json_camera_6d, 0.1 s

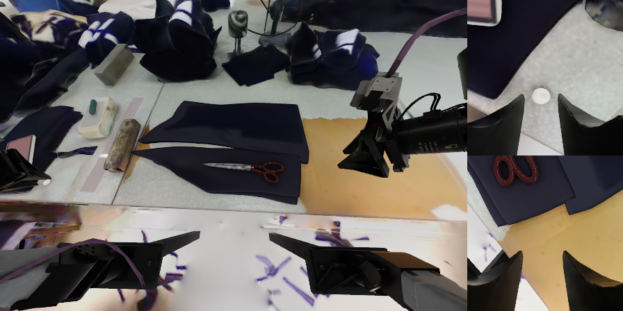R 259 3 302, -46 8 89, 59 -72 37, 43. L -662 80 443, -22 10 97, 82 -52 24, 36. Camera 451, -1 -44 -90
{"right": {"position": [0.259, 0.003, 0.302], "rotation": [-0.668, -0.690, -0.278, 0.588, -0.719, 0.370], "gripper": 0.043}, "left": {"position": [-0.662, 0.080, 0.443], "rotation": [-0.524, -0.851, -0.029, 0.823, -0.515, 0.241], "gripper": 0.036}}

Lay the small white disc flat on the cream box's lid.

{"right": {"position": [0.259, 0.003, 0.302], "rotation": [-0.668, -0.690, -0.278, 0.588, -0.719, 0.370], "gripper": 0.044}, "left": {"position": [-0.662, 0.085, 0.451], "rotation": [-0.527, -0.850, -0.023, 0.822, -0.516, 0.239], "gripper": 0.036}}
